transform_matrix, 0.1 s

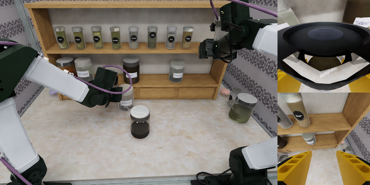R 356 -296 302, 84 -11 -54, -13 -99 1, 58. L 387 130 120, 89 3 -45, -3 -99 -12, 80. Camera -229 12 530, 82 -3 -57, -4 -100 0
right matrix: 0.533 -0.130 0.836 0.356 -0.061 -0.992 -0.115 -0.296 0.844 0.010 -0.536 0.302; gripper: 0.058
left matrix: 0.453 -0.026 0.891 0.387 -0.120 -0.992 0.032 0.130 0.884 -0.122 -0.452 0.120; gripper: 0.080

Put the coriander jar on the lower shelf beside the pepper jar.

right matrix: 0.534 -0.129 0.836 0.356 -0.061 -0.992 -0.114 -0.296 0.843 0.010 -0.537 0.302
left matrix: 0.328 0.061 0.943 0.402 -0.032 -0.997 0.076 0.135 0.944 -0.055 -0.324 0.160; gripper: 0.040
